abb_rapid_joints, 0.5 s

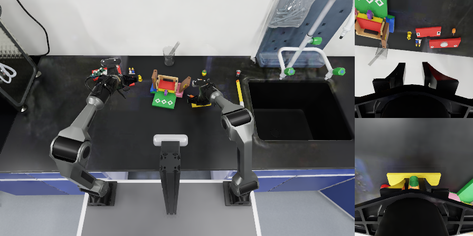R joints 19 122 -86 -8 39 17, 463 -169 58, 35 -1 -94, -11 99 -5, 16. L joints -15 92 -81 13 43 -27, 440 217 268, 68 -2 -74, -6 99 -8, 29. Camera -199 -12 1038, 50 -2 -87, -1 -100 2
T_ROB_R: MoveAbsJ [18.6,122.0,-85.5,-7.7,39.4,16.6], vmax, fine, tool0;
T_ROB_R: g_MoveTo 15.9;
T_ROB_L: MoveAbsJ [-14.7,92.2,-80.6,13.2,42.7,-27.0], vmax, fine, tool0;
T_ROB_L: g_MoveTo 29.4;

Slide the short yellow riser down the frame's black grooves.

T_ROB_R: MoveAbsJ [23.2,120.9,-89.1,-17.9,43.6,4.2], vmax, fine, tool0;
T_ROB_R: g_MoveTo 0.0;
T_ROB_L: g_MoveTo 30.0;
